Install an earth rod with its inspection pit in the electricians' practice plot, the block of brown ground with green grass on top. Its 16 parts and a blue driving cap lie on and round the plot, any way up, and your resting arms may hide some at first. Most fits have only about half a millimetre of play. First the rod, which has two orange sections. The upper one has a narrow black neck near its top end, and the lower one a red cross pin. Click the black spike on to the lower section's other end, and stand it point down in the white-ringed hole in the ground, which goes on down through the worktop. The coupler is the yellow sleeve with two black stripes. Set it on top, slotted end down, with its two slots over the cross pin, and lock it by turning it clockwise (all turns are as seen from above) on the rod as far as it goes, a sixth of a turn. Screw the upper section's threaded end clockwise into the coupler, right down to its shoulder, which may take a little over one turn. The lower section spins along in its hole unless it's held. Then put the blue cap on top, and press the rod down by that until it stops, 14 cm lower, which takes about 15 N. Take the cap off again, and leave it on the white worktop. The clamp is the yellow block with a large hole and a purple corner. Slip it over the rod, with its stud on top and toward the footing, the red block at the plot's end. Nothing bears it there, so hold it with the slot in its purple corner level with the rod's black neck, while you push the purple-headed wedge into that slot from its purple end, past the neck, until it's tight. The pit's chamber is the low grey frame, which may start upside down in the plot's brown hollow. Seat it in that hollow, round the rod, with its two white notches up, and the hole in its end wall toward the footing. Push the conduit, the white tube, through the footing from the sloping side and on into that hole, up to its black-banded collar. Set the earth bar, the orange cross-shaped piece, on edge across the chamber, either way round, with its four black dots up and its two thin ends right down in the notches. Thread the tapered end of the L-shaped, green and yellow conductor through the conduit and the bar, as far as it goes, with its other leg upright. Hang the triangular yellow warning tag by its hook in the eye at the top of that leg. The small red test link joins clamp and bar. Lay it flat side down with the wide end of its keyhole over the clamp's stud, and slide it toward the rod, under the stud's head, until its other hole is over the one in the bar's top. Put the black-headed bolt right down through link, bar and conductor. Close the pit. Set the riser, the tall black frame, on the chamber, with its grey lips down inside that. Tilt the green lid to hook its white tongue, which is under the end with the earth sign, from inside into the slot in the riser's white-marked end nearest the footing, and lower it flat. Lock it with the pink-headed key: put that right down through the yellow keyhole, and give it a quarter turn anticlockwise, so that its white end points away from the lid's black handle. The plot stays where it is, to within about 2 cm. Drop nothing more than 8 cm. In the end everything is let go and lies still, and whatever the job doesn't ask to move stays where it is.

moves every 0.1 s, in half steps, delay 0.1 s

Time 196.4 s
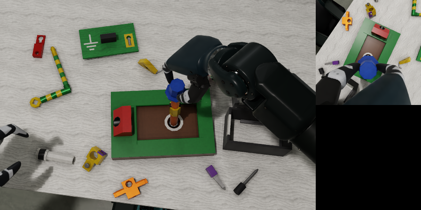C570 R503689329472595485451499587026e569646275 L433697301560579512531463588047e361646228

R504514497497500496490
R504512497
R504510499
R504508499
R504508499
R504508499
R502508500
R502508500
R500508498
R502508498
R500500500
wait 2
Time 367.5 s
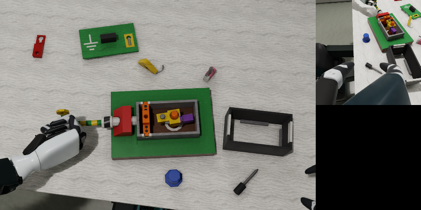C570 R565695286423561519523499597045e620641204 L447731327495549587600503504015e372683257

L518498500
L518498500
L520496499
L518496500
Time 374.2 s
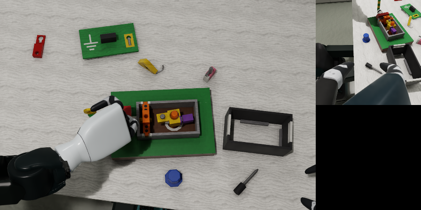C570 R565695286423561519523499597045e620641204 L477711322500582557593479531033e388676277

L526514559483480496500
L522510558488480498500e546524528
L526512555489480495500e548526526
L524518561485478494500
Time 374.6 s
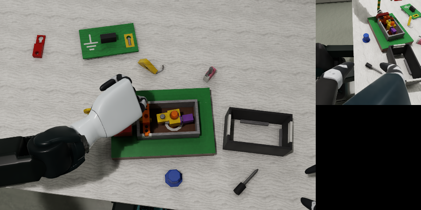C570 R565695286423561519523499597045e620641204 L480713333495586550588480544033e397678282

L519522550486480498500
L519518554490478497500
L522520562487474496500
L519518552488478498500
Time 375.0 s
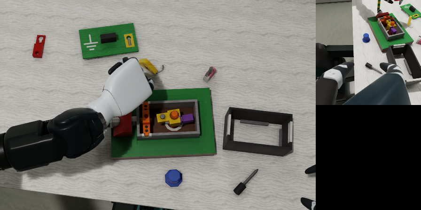C570 R565695286423561519523499597045e620641204 L484717343490591541580483558033e406681287

L519516552490478497500
L520520562489474495500
L517518548491478495500
L516518542492476497500
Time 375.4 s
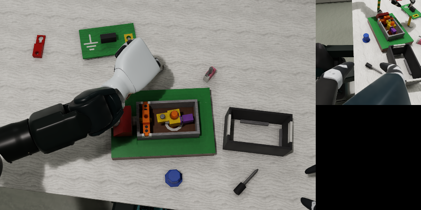C570 R565695286423561519523499597045e620641204 L486722354486593533570486570033e417683290

L514520545490474497500
L512516533492480497500
L514514526494484497500
L507516525496484497500
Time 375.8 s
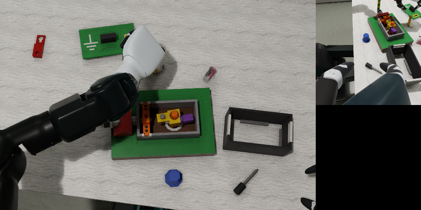C570 R565695286423561519523499597046e620641204 L488725361483595526559489580033e426684292

L507516525496486499500
L506518513498492498500
L505518505e514518496
L503518504
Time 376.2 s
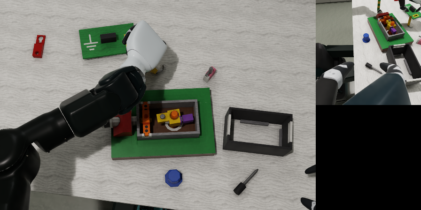C570 R565695286423561519523499597046e620641204 L489728365482596523553490584033e432685293

L500522502
L500520502
L500520502
L500518500
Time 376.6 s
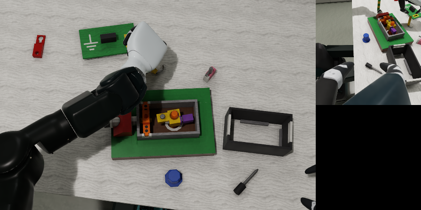C570 R565695286423561519523499597046e620641204 L489730366483596523552489584033e433687292

L500512500
L500506500
hold
hold
